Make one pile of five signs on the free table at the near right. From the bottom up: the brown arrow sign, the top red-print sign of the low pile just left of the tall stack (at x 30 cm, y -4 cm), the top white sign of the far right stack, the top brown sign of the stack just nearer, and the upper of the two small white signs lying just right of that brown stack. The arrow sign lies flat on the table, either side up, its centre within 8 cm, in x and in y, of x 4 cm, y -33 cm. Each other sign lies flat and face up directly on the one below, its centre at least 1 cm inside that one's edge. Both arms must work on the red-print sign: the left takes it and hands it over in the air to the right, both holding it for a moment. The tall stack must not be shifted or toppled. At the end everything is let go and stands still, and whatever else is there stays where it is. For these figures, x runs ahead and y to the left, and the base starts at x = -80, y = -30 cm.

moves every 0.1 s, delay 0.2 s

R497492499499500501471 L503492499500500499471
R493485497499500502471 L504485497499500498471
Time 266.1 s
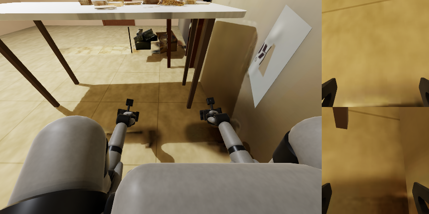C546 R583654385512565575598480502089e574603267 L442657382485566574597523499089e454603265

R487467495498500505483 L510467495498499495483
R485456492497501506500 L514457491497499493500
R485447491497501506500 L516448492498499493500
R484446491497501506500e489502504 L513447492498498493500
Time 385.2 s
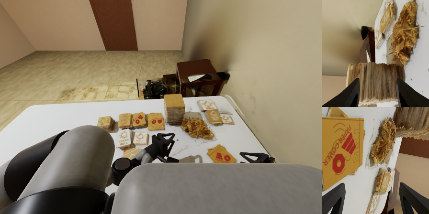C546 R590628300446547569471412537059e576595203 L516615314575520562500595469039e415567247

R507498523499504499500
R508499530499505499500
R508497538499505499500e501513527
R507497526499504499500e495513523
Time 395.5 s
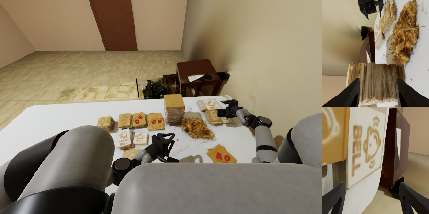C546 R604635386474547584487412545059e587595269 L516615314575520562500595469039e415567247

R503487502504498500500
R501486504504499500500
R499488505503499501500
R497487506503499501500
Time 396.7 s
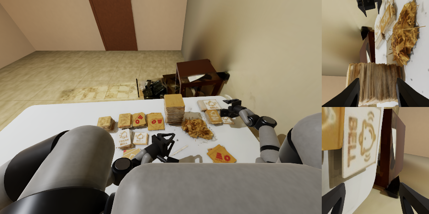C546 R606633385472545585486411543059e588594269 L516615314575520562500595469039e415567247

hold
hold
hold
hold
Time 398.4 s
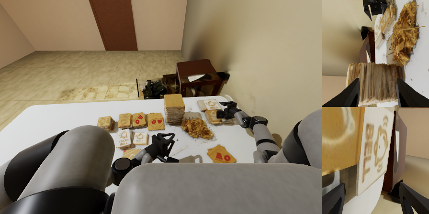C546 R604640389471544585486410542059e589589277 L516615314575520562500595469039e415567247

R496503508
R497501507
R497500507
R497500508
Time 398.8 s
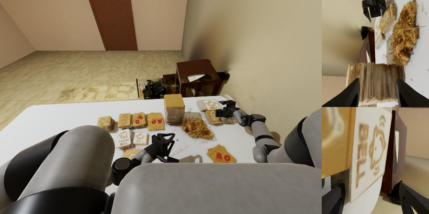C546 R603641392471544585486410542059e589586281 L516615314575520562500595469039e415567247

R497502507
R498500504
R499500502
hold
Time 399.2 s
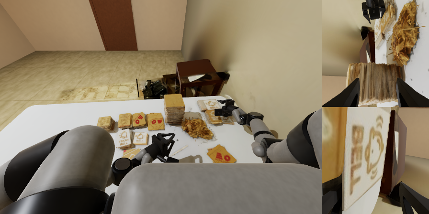C546 R603641394471544585486410542059e589583284 L516615314575520562500595469039e415567247

R500503500
R500503500
R499503499
R499502499
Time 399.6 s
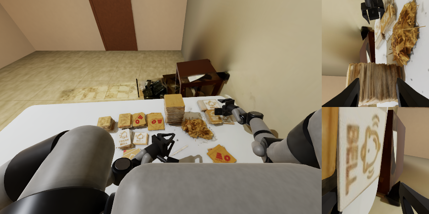C546 R603640394472544585486410541059e589583284 L516615314575520562500595469039e415567247

hold
hold
hold
R500498500500501500460
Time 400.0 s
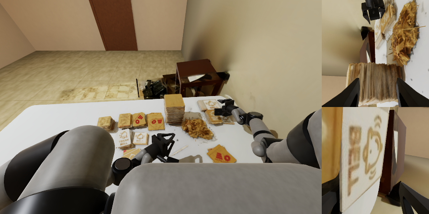C546 R603640394472544585486410542059e589584284 L516615314575520562500595469039e415567247

R500496500500501501460
R501493500500501501460
R503491499500500500475
R502487500501500500493
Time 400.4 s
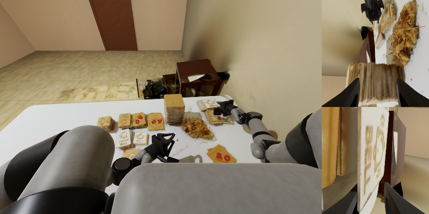C546 R602640394472544585487410542008e588585282 L516615314575520562500595469039e415567247

R502495495
R504493490
R506487489
R508475477500499500498
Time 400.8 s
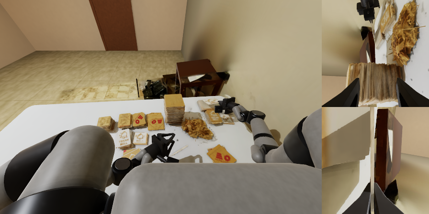C546 R602634394473544586486410542002e588589277 L516615314575520562500595469039e415567247

R509467465500497500498
R506480458500496500498
R501499457498495499498
R498507457497494499498
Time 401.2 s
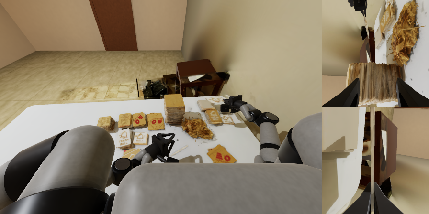C546 R604623386470542586486409540002e587595268 L516615314575520562500595469039e415567247

R500502471499496499498
R502499473500497498498
R498496468500495499498
R500499460499494499498
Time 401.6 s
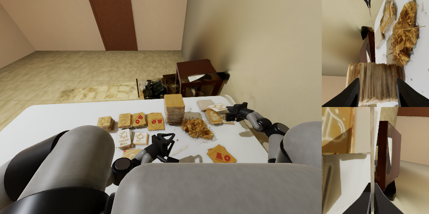C546 R603625372465544583484410541002e587600255 L516615314575520562500595469039e415567247

R502503471499496498498
R499501472500496498498
R497496468501495499498
R499496461500494499498
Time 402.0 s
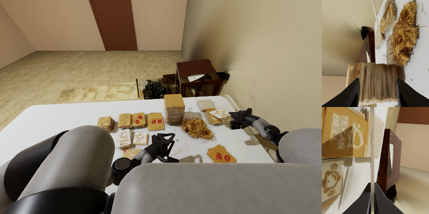C546 R603626360461545580482410541003e587601247 L516615314575520562500595469039e415567247

R500503471498496498498e506497477
R498501472499496498498
R496497468500495499498
R496496462501494499498
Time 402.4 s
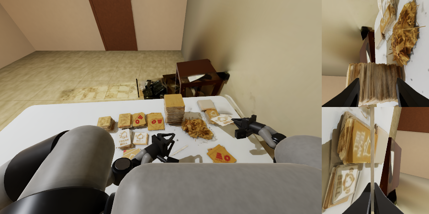C546 R601626348456545578479411540002e588601238 L516615314575520562500595469039e415567247

R497500472500496499498
R494498473500496500498
R490494469501495499498
R489496463501494498498
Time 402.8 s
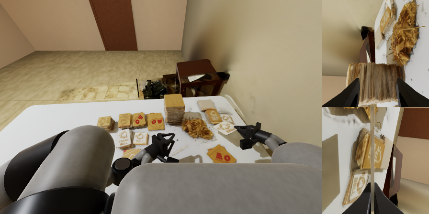C546 R600626335452545575477411539003e587600228 L516615314575520562500595469039e415567247

R491500473500496500498
R489497475500496500498e498494478
R485494471501496499498e495493474
R483495465501495499498
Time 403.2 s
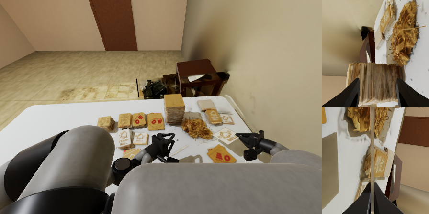C546 R597627325449547572474412539003e585599221 L516615314575520562500595469039e415567247

R488499474500496500498
R489502478500497501498
R488504479501497500498
R488506477501497500498
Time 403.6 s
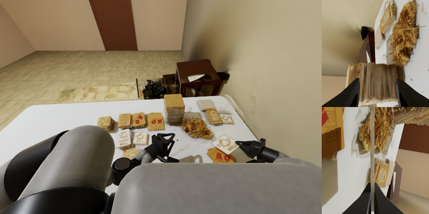C546 R591627314446547569472412538003e581598212 L516615314575520562500595469039e415567247

R491506481500498500498
R495500490
R497502496
R499505498
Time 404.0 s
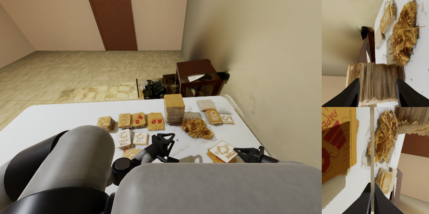C546 R588630307444548568471412538003e577599210 L516615314575520562500595469039e415567247

R499505499e500500500
R499504500e504497498
R497505500
R498504499
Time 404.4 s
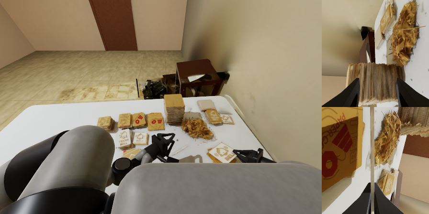C546 R588633306444547568470412537003e575599210 L516615314575520562500595469039e415567247

R498503500
R499504500e504497498
R497502500e506496497
hold
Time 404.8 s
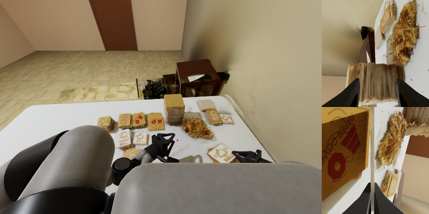C546 R587636306444547568470412537003e576599210 L516615314575520562500595469039e415567247

R499498499
R499497500
R499498500
R499498500
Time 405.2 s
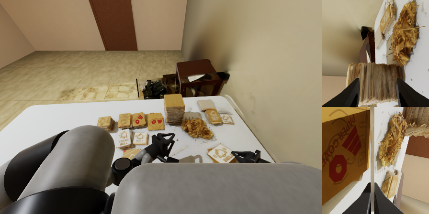C546 R587636306444548568470412537003e577599209 L516615314575520562500595469039e415567247

R499498500
hold
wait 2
R500500500501499500540
R501502499501499500540
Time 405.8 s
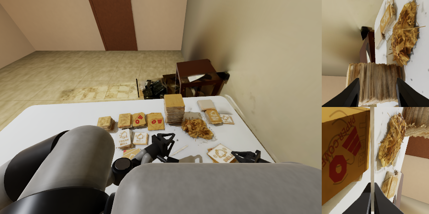C546 R587636306444547568470412537003e577599209 L516615314575520562500595469039e415567247

R501503498500500500540
R500503498500500500528
R501504498500500500516e504497497
R501504498500500501507e505496497
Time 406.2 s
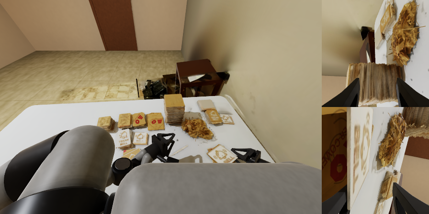C546 R588637306444547568469412536054e577598209 L516615314575520562500595469039e415567247

R501504497
R502505497
R506504493
R510502489
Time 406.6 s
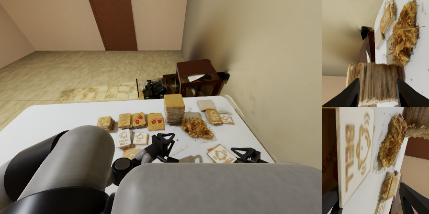C546 R587638305443546568470411535060e578598209 L516615314575520562500595469039e415567247

R514501485
R516500482
R513484486
R510467491
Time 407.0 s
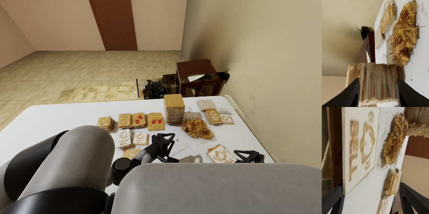C546 R591638302443546568471411535060e579597207 L516615314575520562500595469039e415567247

R508473510499502498500
R504487526498504498500
R503495533498506498500
R502495535499505498500
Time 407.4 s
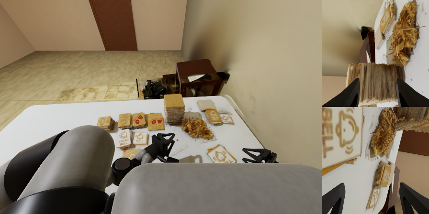C546 R595628304446546571473411537060e582594206 L516615314575520562500595469039e415567247

R503496537500506499500e498513523
R504497538500506499500e494516526
R504496525501505500500
R504498524500505500500
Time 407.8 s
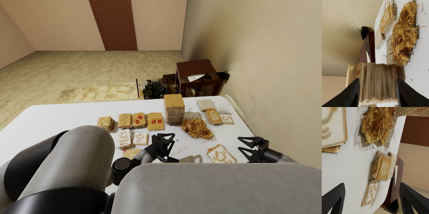C546 R595627318452547574474412540060e584596211 L516615314575520562500595469039e415567247

R503501530499507499500
R501498538500507499500e492513526
R502497524500504499500e492510520
R500497525500505500500
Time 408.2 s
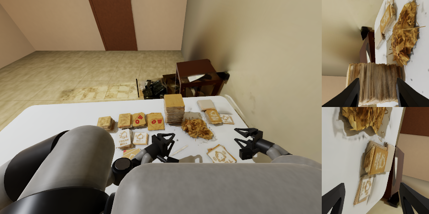C546 R596626329458548577477412542060e582600218 L516615314575520562500595469039e415567247

R499500530500507500500
R495500537500507500500
R498496524501504499500
R497496524501505499500
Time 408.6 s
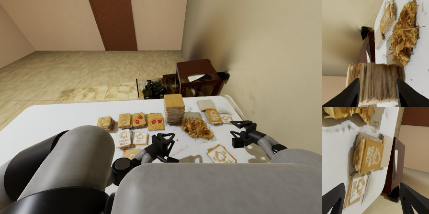C546 R595626341464547580481412543060e579603225 L516615314575520562500595469039e415567247

R496500530500507499500
R490499537501507500500
R496495524501505500500
R496496523501505500500
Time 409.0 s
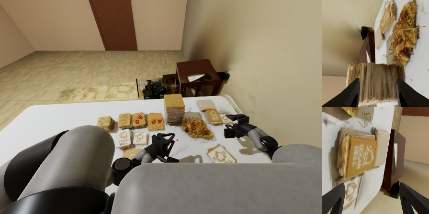C546 R592626352471547583484412544060e576606232 L516615314575520562500595469039e415567247

R494500530500507500500
R489499536501506500500
R496497523501504500500
R500503517500503500500
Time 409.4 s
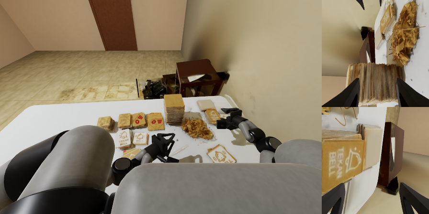C546 R589625361476546586487411544060e573607238 L516615314575520562500595469039e415567247

R499508517500503500500
R496508518
R497502516
R499502513501502500500
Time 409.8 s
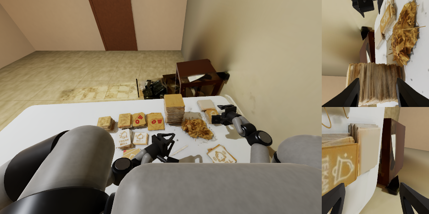C546 R588628369479546586489411545060e571608245 L516615314575520562500595469039e415567247

R499502508
R499503507
R500504507
R499504508
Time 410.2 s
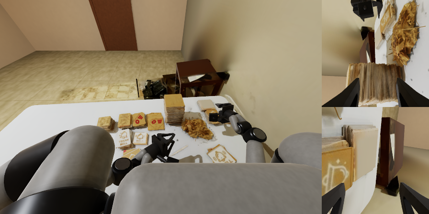C546 R588629372480546587490411544060e571607248 L516615314575520562500595469039e415567247

R499503507
R499503507
R499502506
R499500504
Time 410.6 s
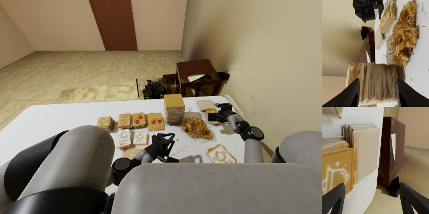C546 R587631375480546587490411544060e571607249 L516615314575520562500595469039e415567247

R500499502
hold
hold
R501502503
R501504504
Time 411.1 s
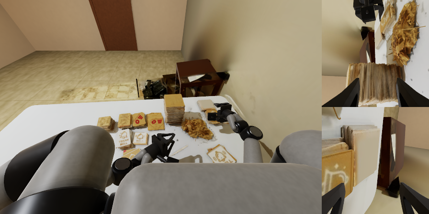C546 R587631375480546587490411544060e571607250 L516615314575520562500595469039e415567247

R501506502500501500500
R501506502
R500506501
R500507500
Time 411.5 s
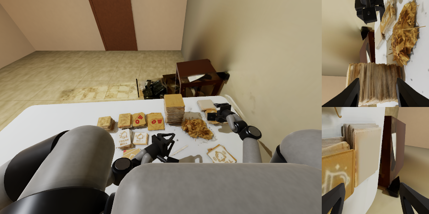C546 R587633376481545587490411544060e571607251 L516615314575520562500595469039e415567247

R500505500
R500506500
R500506501
R500507501
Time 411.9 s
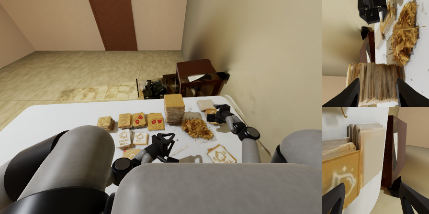C546 R587635376481545587490411544060e571607251 L516615314575520562500595469039e415567247

R500500500
R500500500500500500500
hold
hold
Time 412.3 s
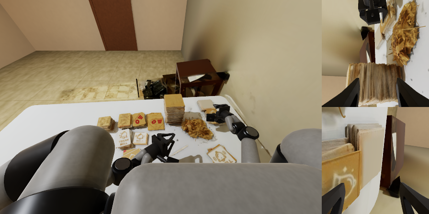C546 R587635377481544588490410543060e572607252 L516615314575520562500595469039e415567247

R501504499
R501507499498500500500
R500507499
R500506499
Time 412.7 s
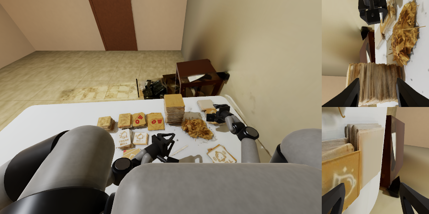C546 R587635377481543588491410542060e572607252 L516615314575520562500595469039e415567247

R500506493
R500506487
R500507482
R501507481
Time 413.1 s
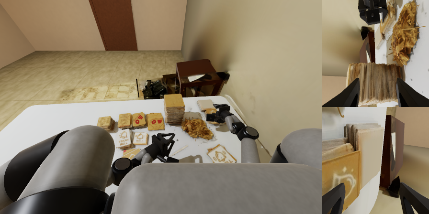C546 R587635376481543588491410542060e571607251 L516615314575520562500595469039e415567247

R503506481
R503506481
R502506483
R503506485
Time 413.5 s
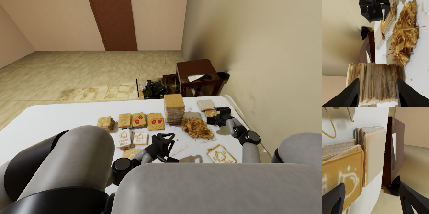C546 R587635371481543588491410542060e570608246 L516615314575520562500595469039e415567247

R502506486
R503506490
R502506490
R503506489
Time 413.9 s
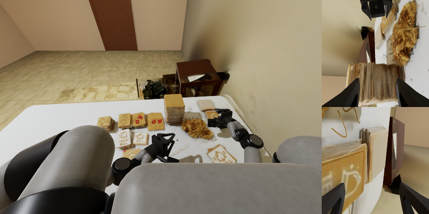C546 R587635367481543588491410542060e569608243 L516615314575520562500595469039e415567247

R503506487
R503506489
R502506491
R502506494
